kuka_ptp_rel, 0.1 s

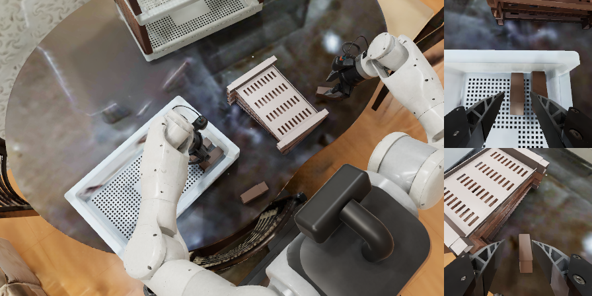R joints -117 -42 124 -90 -3 28 69, 304 -489 85, 39 25 -89, 55 -84 1, 48. L joints 33 -77 -17 -64 -2 43 -59, 456 -50 62, 1 -33 -94, -100 -4 0, 47. Camera 72 218 1209, 27 -26 -93, -70 -72 0

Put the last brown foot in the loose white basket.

R: PTP_REL {A1 0.13, A2 0.31, A3 -0.42, A4 0.50, A5 -0.14, A6 -0.30, A7 0.00}
R: GRIP(48.0)
L: PTP_REL {A1 -0.06, A2 0.04, A3 0.00, A4 -0.18, A5 -0.01, A6 0.16, A7 -0.02}
L: GRIP(47.5)
